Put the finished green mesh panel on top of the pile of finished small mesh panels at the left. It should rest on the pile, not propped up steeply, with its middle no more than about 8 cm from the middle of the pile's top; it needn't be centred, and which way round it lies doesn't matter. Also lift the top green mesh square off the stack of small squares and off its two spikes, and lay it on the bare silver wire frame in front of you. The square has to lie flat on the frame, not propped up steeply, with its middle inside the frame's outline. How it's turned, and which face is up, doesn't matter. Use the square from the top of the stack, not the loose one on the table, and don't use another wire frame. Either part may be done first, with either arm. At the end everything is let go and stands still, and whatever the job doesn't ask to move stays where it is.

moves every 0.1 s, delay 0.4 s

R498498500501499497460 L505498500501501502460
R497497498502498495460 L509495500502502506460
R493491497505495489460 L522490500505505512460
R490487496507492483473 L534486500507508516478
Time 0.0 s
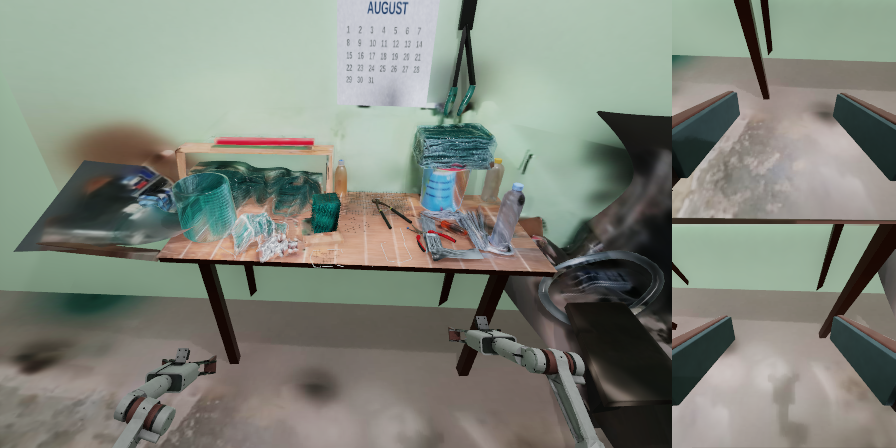C534 R597698404497568574600503502079e607657257 L407709389501567574600501497078e400659241 E500534

R487484495509491480489 L545484498507509519493
R485481494510490478500 L550481498509510522500
R484481494510489477500 L553481498509511522500
R485480495510490476500 L552482497508511523500e514499494
R485481494510490476500 L552481498509511523500e502501500
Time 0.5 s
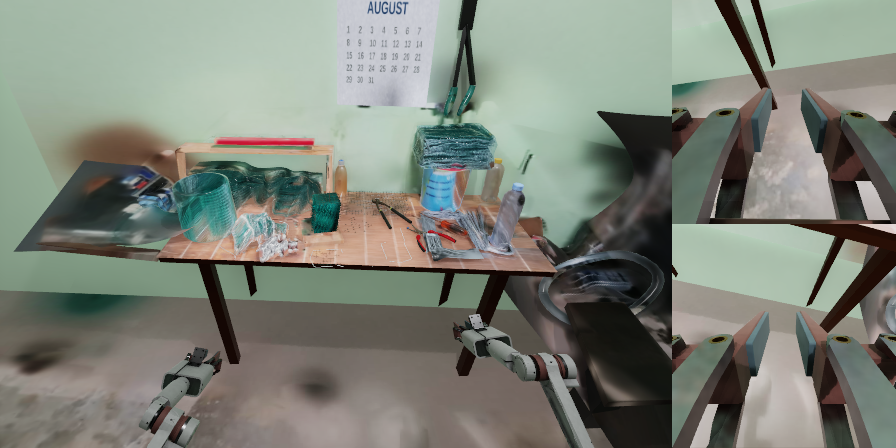C534 R594691404504559580598480510023e607658253 L418704389494560580597522490027e409660237 E500534

R484481494510489477500 L552481499509511524500
R485481494509490477500 L552481498509511524500
R486481495510490477500 L552480498509511523500e490503517
R485481495510490477500 L551480499509511523500e485504524
R486481495510490476500 L552477501510512524500
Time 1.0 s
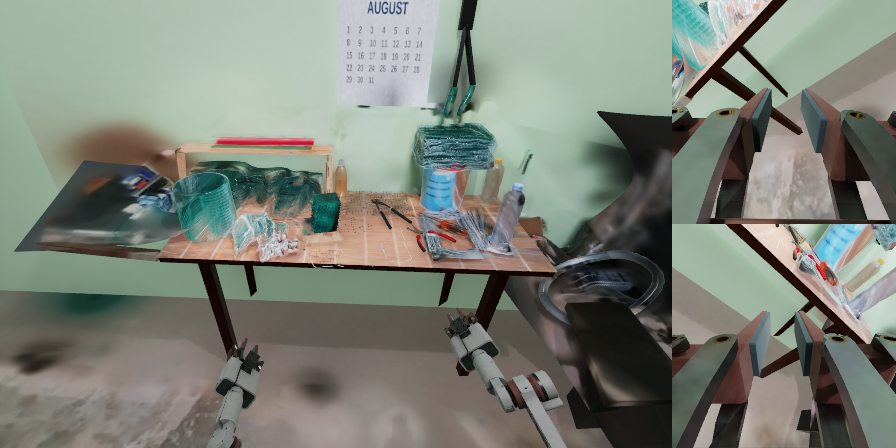C534 R586677402509537592575437518022e608659245 L446693388489541591574564480027e422659234 E500534

R485480495510490476500 L551479500510511524500
R486481495510490477500 L552479499510511523500
R487483496509491480500 L546481499509510520500e497499528
R490487496508492481500 L539484500507508518500e496499528
R493492497505494487500 L527488501505506513500
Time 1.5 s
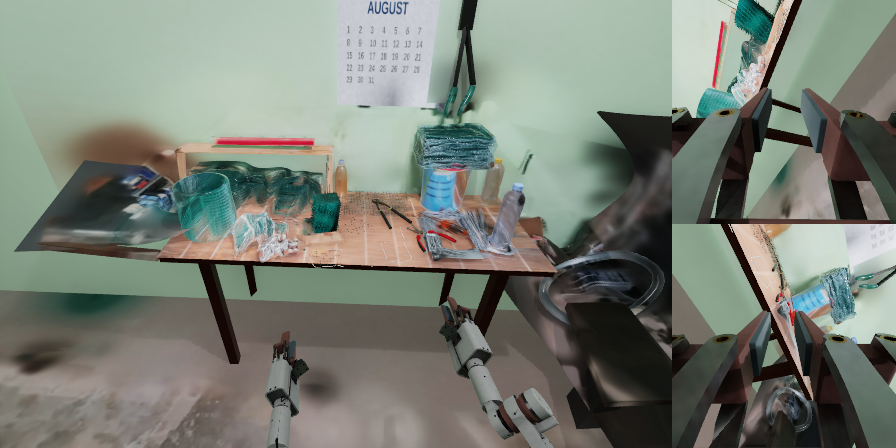C534 R578664400503514599535407512022e613658240 L475683387495522598535592481027e422659241 E500534

R497497498502497493500 L515493500504503507500
R499501499501499497500 L506496500502501504500
R500503499
R500504499
R501504499
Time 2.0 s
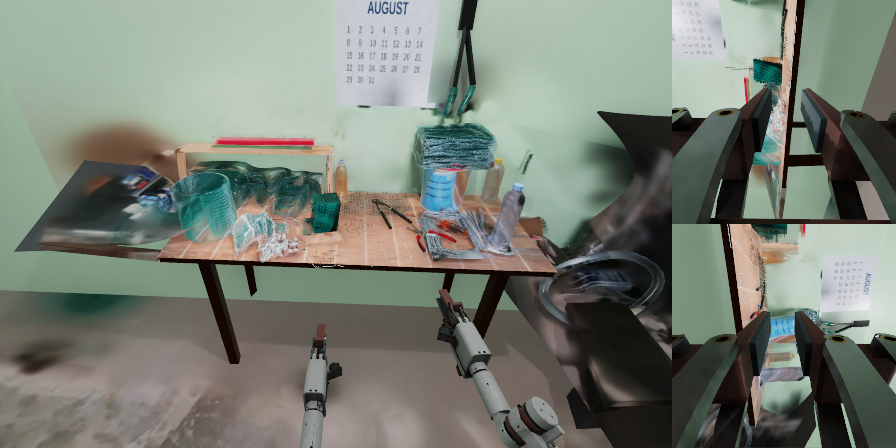C534 R572655398491500600502400500022e619657239 L495675386505509599502600491027e423659252 E500534

R501503500
R500504500
R500503499
hold
hold
B505501500
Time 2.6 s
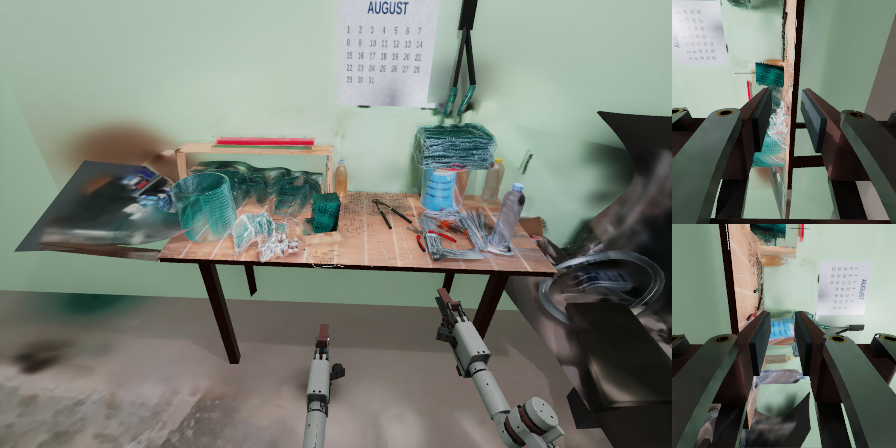C534 R571654398490499599500400499022e620657239 L496675386505508600500600492027e423659252 E500534

B510501500
B515502500
B518503500
B519504500
B519504500
B519504500
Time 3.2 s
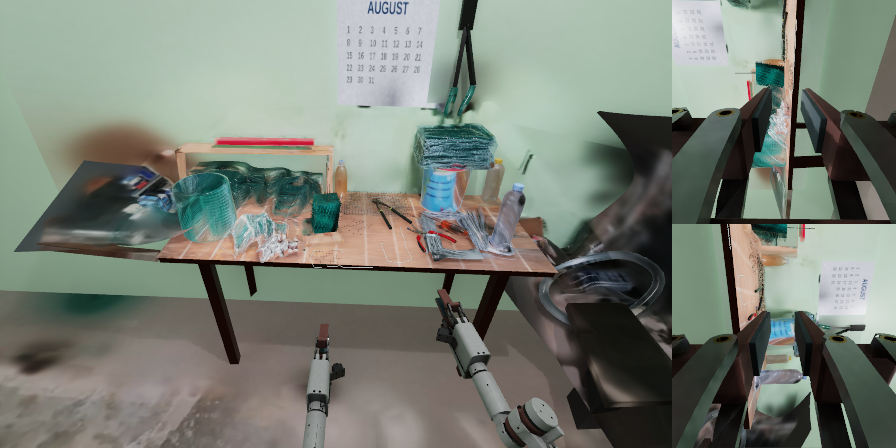C534 R571655398490499599500400499022e619657239 L496675387505508600500600492027e423659253 E500534

B519503500
B518503500
B518503500
B518504500
B519504500
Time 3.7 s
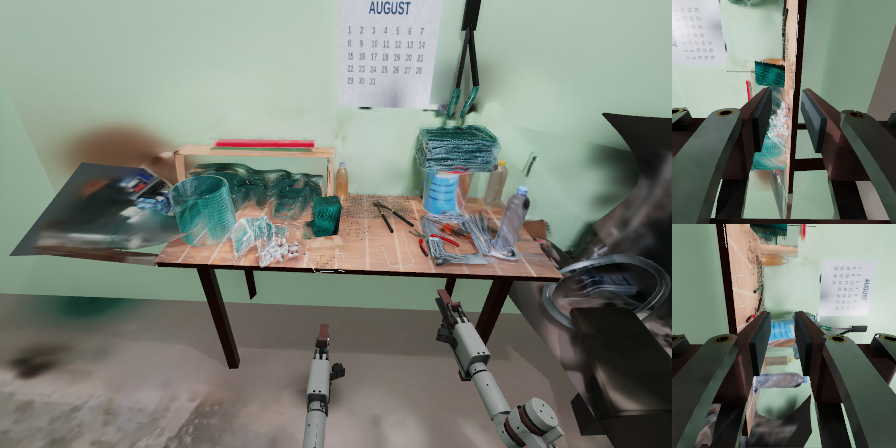C534 R568656395489499599500400499022e617658236 L493675383505508600500600492027e421659249 E500534

B519504500
B519504500
B519504500
B519504500
B519504500
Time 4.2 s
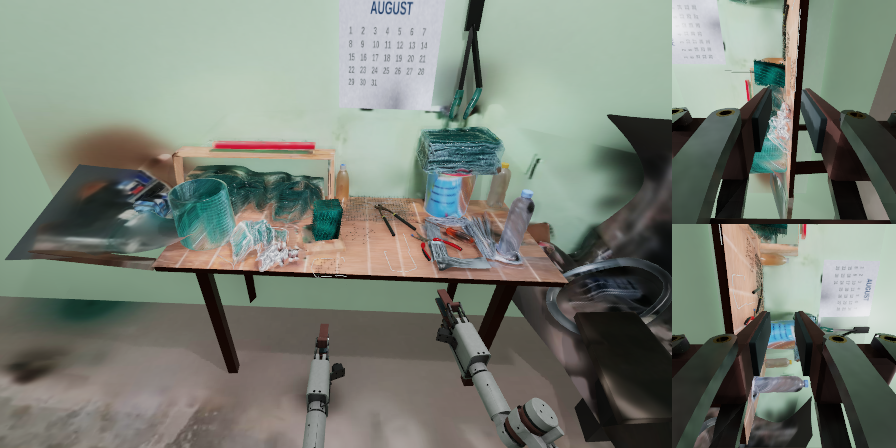C535 R565660395489499599500400499022e614662237 L489680383504508600500600492027e418664249 E500534

B518503500
B518503500
B518503500
B519504500
B519504500
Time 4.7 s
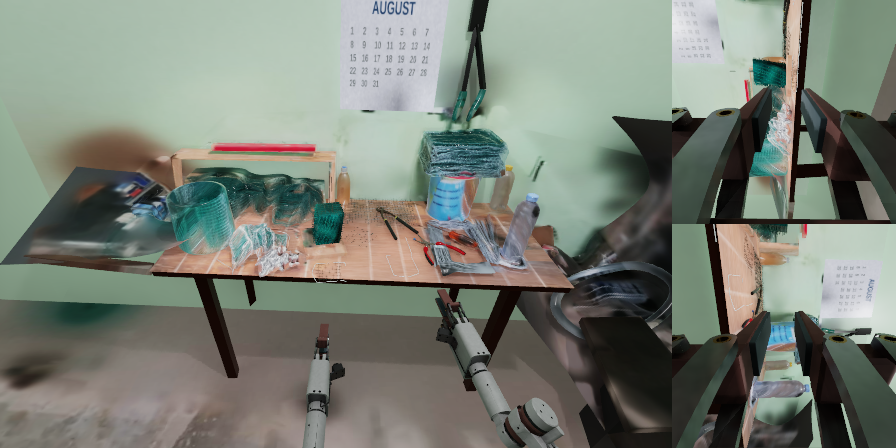C534 R568653397489499599500400499022e618655238 L493673384504508600500600492027e422657250 E500534

B519504500
B519504500
B519504500
B519504500
B519504500
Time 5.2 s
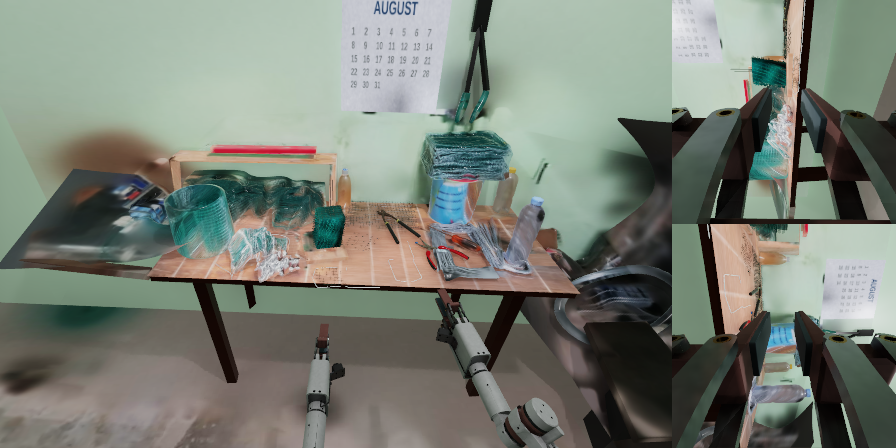C534 R570654397490499599500400499022e619656238 L495674385505508600500600492027e422658252 E500534

B518503500
B518503500
B518503500
B518504500
B519504500
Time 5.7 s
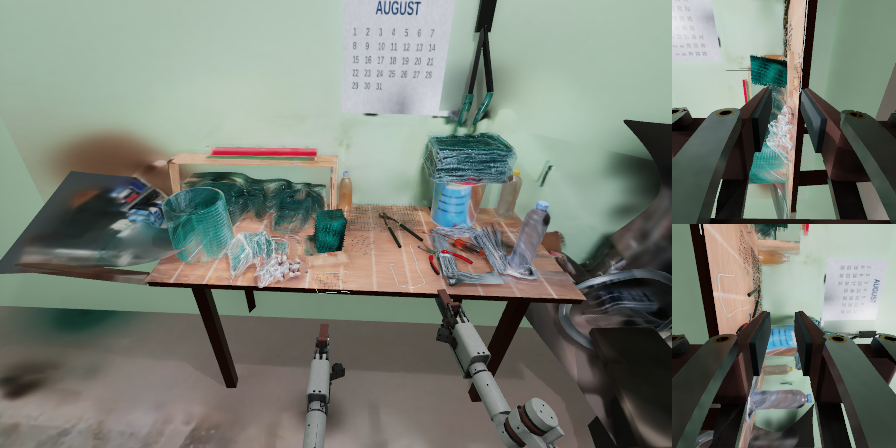C535 R567657393490499599500400499022e615659234 L491677382505508600500600492027e418660248 E500534

B519504500
B519504500
B519504500
B519504500
B519504500
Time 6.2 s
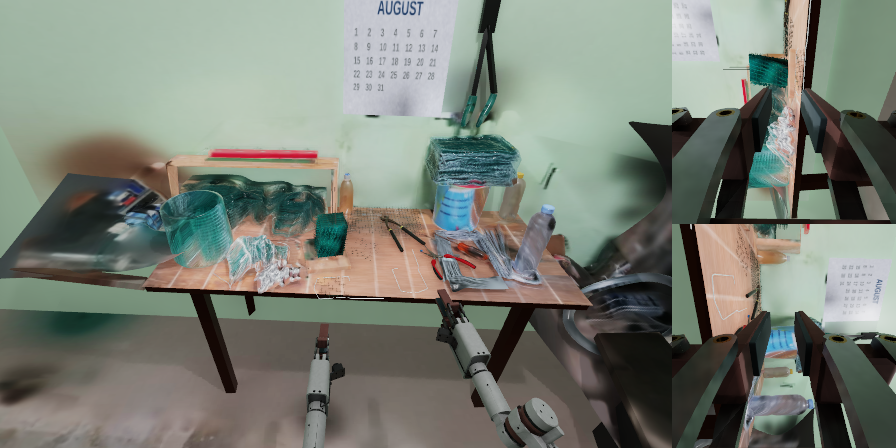C535 R568656396488499599500400499022e618658238 L493675384504508600500600492027e422659249 E500534

B519503500
B519503500
B518503500
B518504500
B518504500
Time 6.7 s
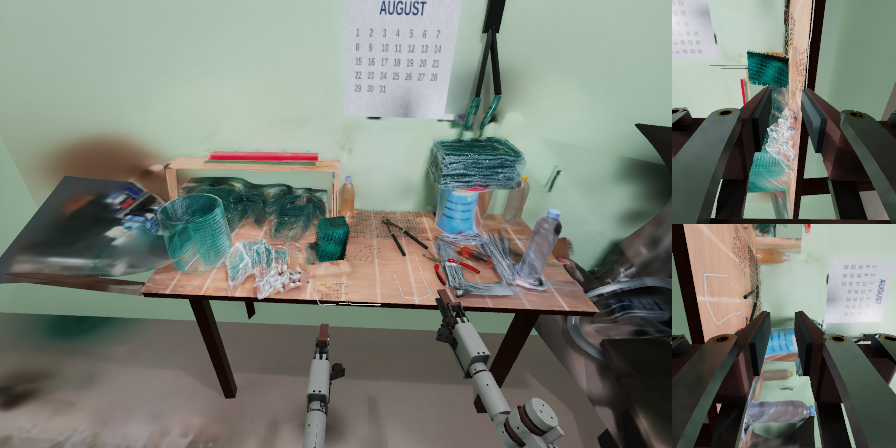C534 R565654392489499599500400499022e614656233 L490674380505508600500600492027e418658246 E500534

B519504500
B519504500
B519504500
B519504500
B519504500
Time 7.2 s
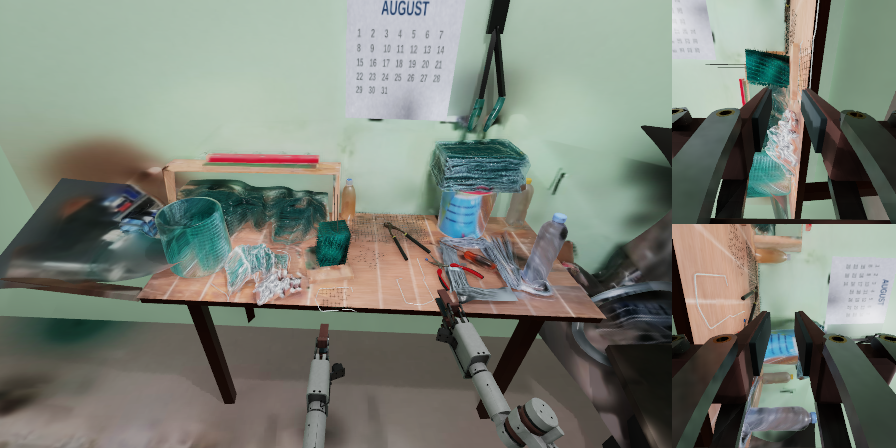C534 R569656396489499599500400499022e618658237 L493676384504508600500600492027e422659249 E500534

B519503500
B518503500
B518503500
B518504500
B519504500
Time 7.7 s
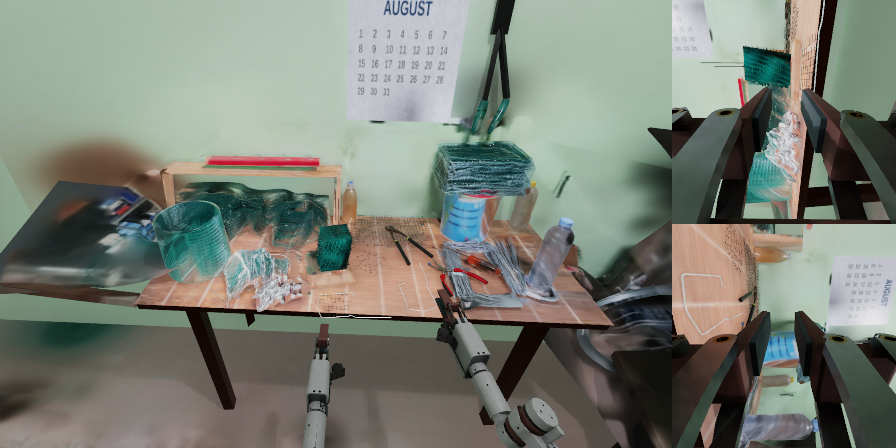C534 R571651395489499599500400499022e620653236 L496671383505508600500600492027e423655249 E500534

B519504500
B514503500
B509502500
hold
hold
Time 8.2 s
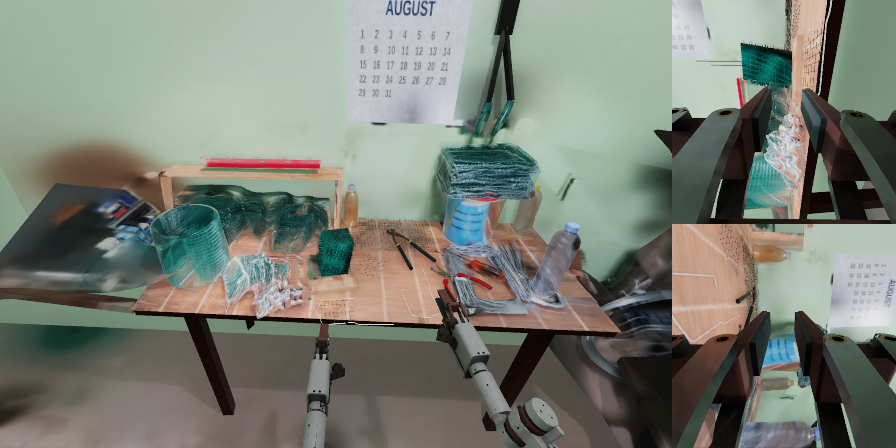C534 R571658397490499599500400499022e619660238 L496678385505508600500600492027e423662251 E500534

hold
hold
L501507503501501500500
L502513505502501500500
L504522511504500500500
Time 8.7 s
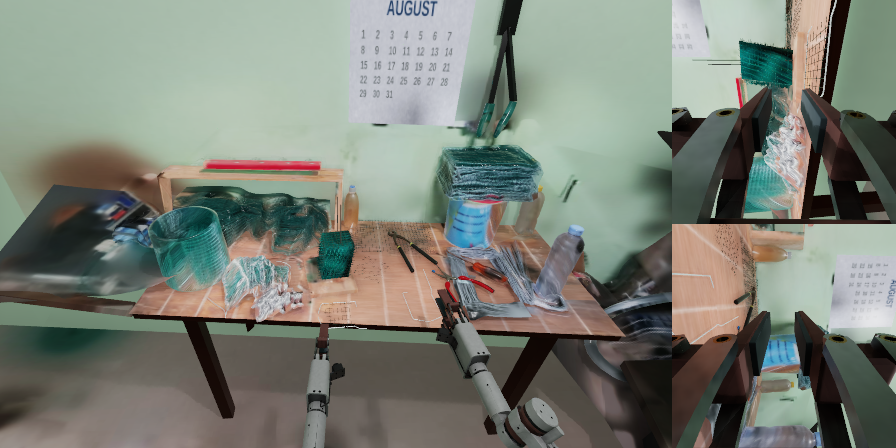C534 R569656397488499599500400499022e619658239 L494676385504508600500600492027e423659251 E500534

L506530516506500500500
L505521520504501501500
L504511522
L502504519
L501501516e504493520
L501499509e501495514
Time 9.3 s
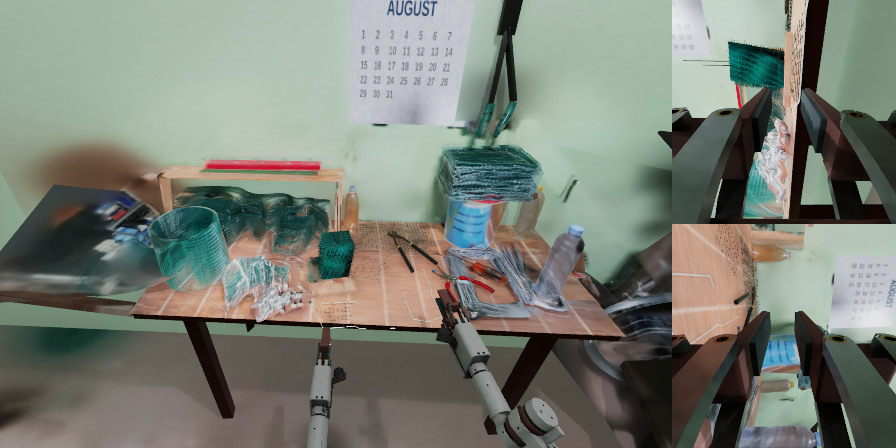C534 R569656397488499599500400499022e619658239 L495686390505502600500600498027e424657260 E500534

L502499502
hold
hold
hold
hold
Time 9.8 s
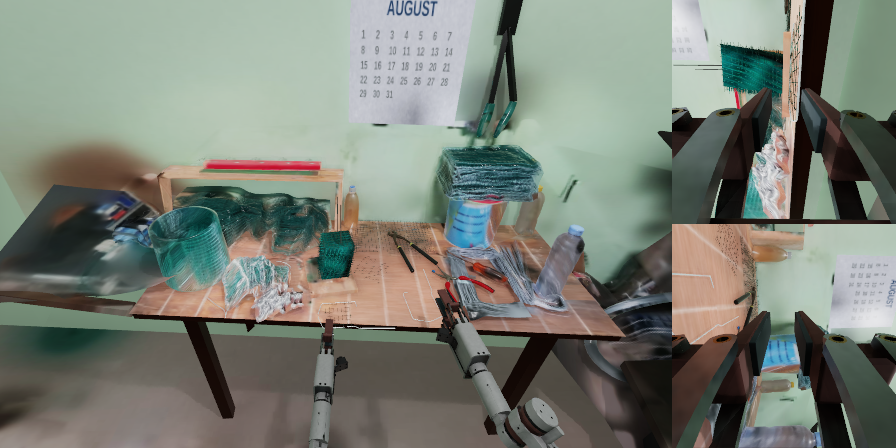C534 R569656397488499599500400499022e619658239 L497687398505501600500600499027e426654270 E500534

L500503500
L500506500
L500505500
hold
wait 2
L500500500500500499474
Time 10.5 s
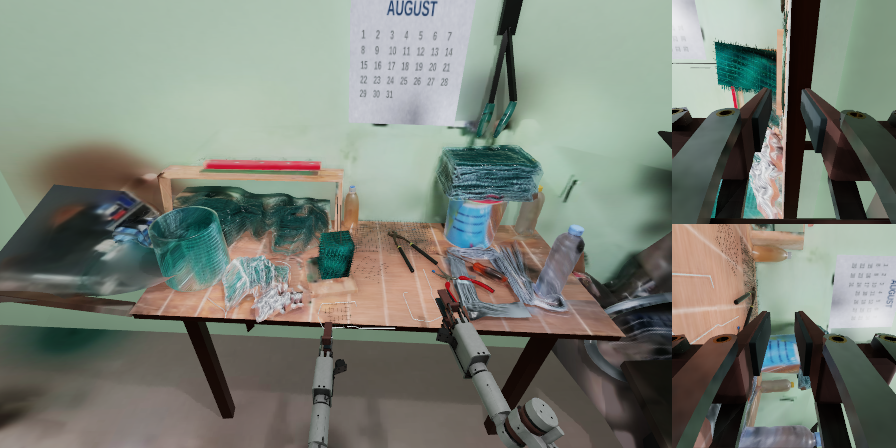C534 R569656397488499599500400499022e619658239 L496689398505501600500600499027e426654270 E500534

L500500500500500500474
L500500500500500500486
hold
hold
hold
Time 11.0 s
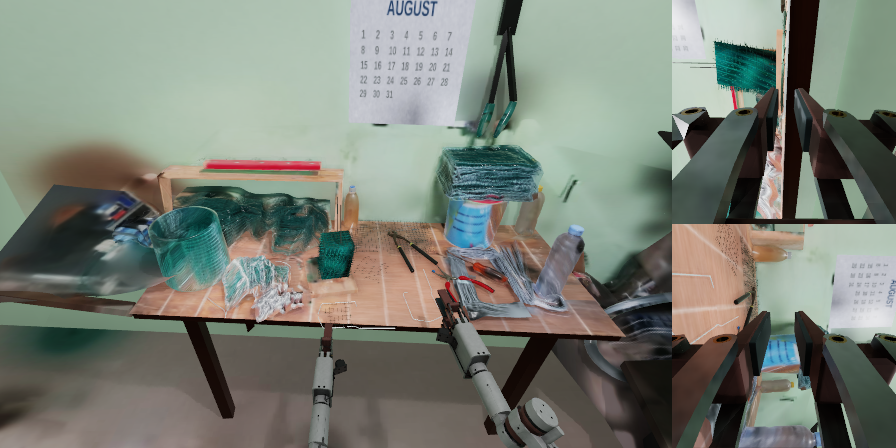C534 R569656397488499599500400499022e619658239 L496689398505501600500600499009e426654271 E500534

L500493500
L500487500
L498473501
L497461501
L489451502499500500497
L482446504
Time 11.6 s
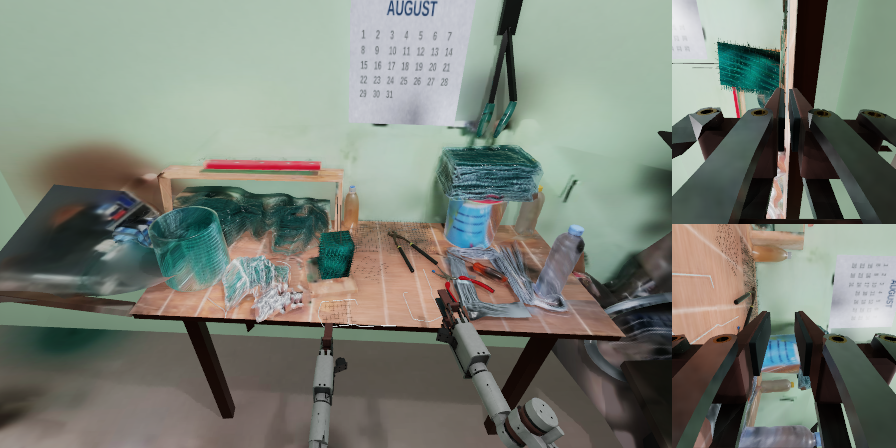C534 R569656397488499599500400499022e619658239 L496686398505500600501600500004e426654270 E500534

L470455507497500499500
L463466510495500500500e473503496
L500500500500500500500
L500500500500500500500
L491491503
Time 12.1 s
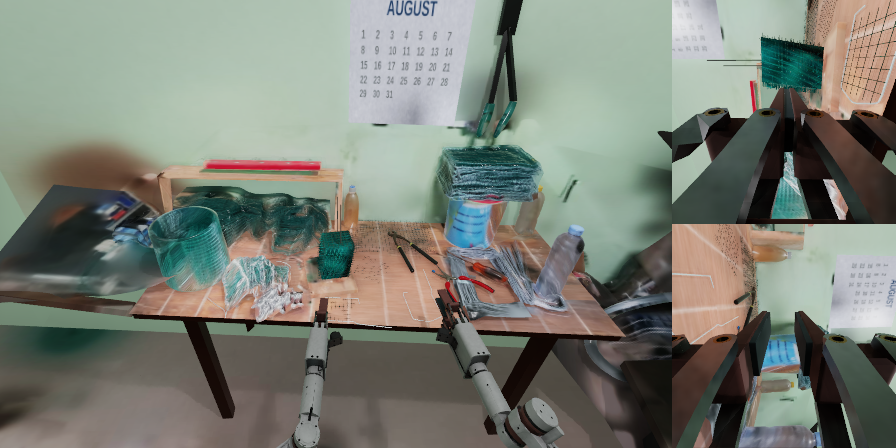C534 R569656397488499599500400499022e619658239 L491662400506502600499600498000e420657263 E500534

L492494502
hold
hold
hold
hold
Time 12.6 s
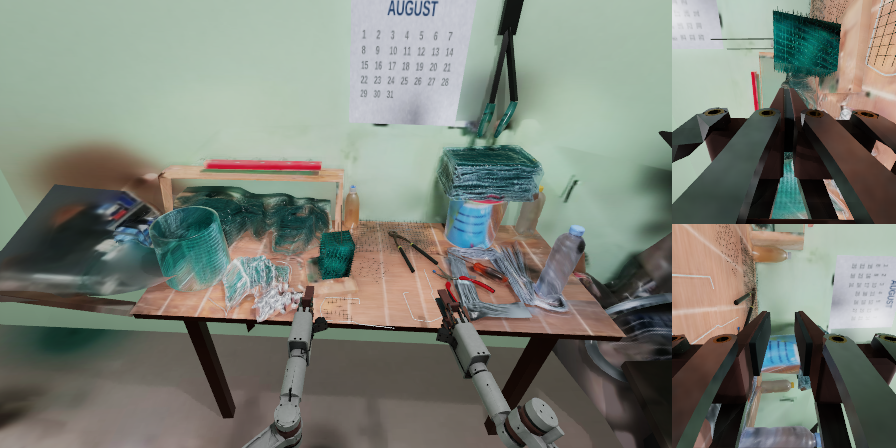C534 R569656397488499599500400499022e619658239 L484656402505505600499600495000e416658263 E500534

L505504499500500500540
L511507498500500500540
L522514496499500500540
L532520494499500500532
L539527493500500500519e525493513
L542532492500500500509e529490517
L529541495
L514550498499500500500
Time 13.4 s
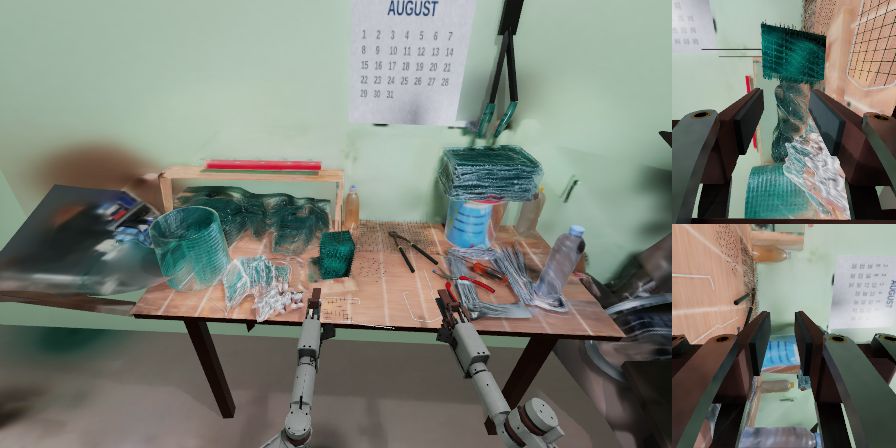C534 R569656397488499599500400499022e619658239 L491662400505507600499600493046e420657263 E500534

L505549502
L502543503
L502525514
L502509523
L502500521
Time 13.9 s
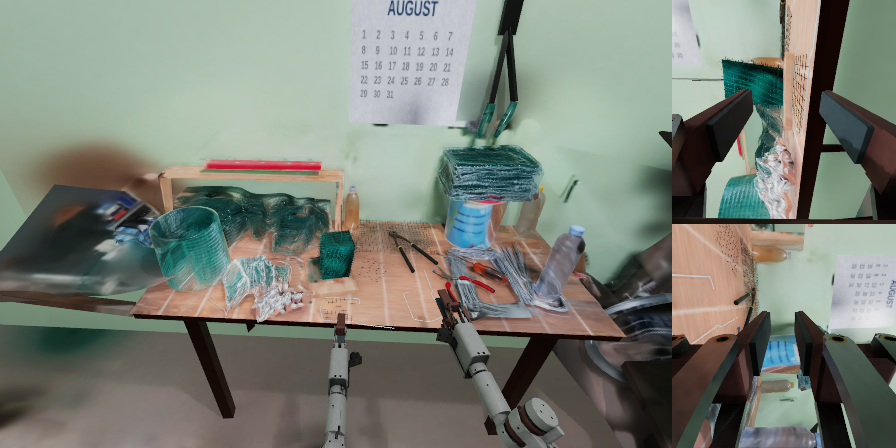C534 R569656397488499599500400499022e619658239 L505685397505508600500600492059e432653271 E500534

L501500516
L501500509
L501499503
hold
hold
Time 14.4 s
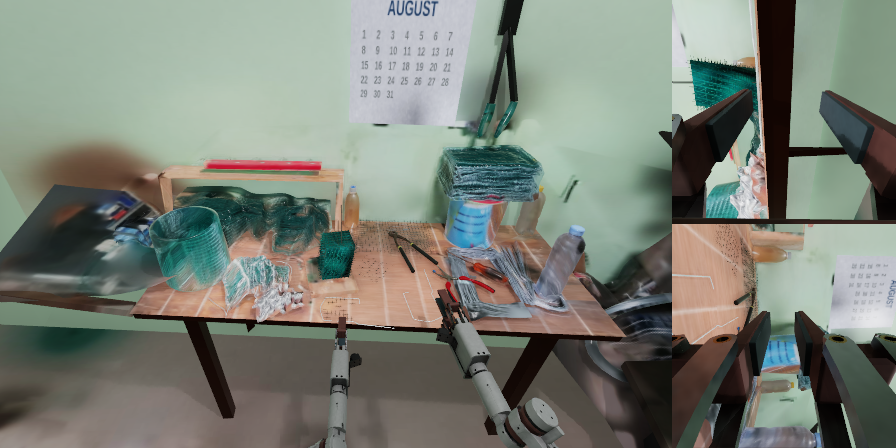C534 R569656397488499599500400499022e619658239 L506695405505508600500600492059e438646281 E500534

hold
L500500505
L500501510
L500504507
L501508503
L501506500
L501504498
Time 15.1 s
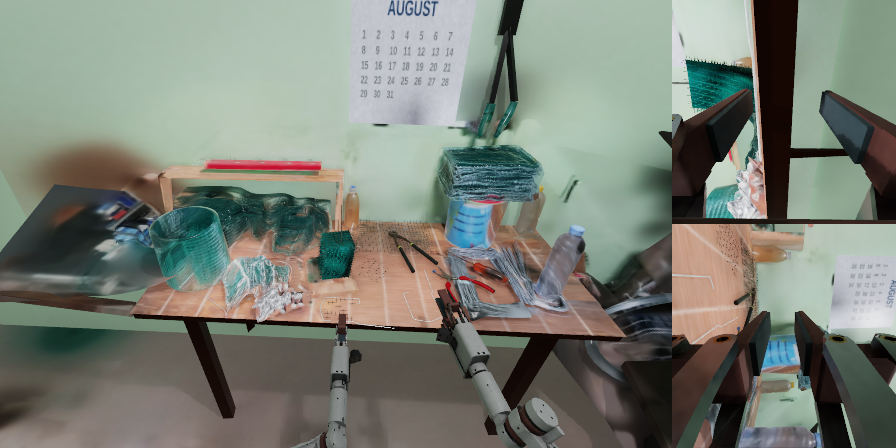C534 R569656397488499599500400499022e619658239 L506695408505508600500600492059e440644284 E500534

L499503493
L499501488
L499501484
L499500483
L498490487502500499500
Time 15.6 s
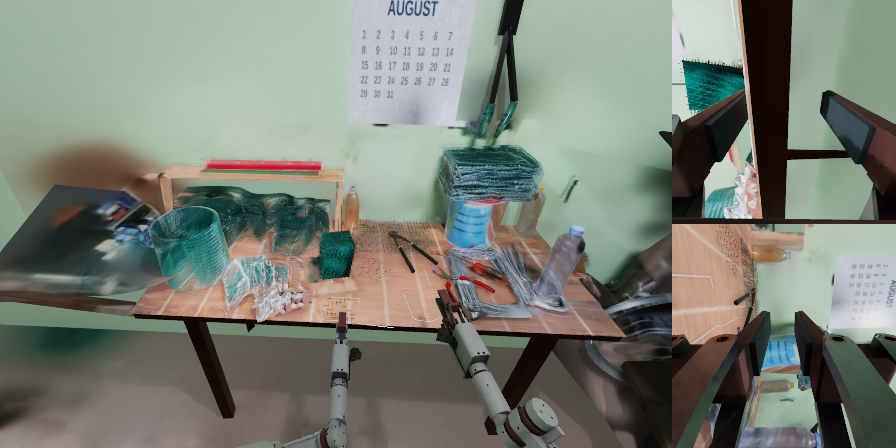C534 R569656397488499599500400499022e619658239 L506696409505507600500600493060e443641287 E500534

L498479490504500499500
L499481492504500500500
L499486492504500500500
L500494495
hold
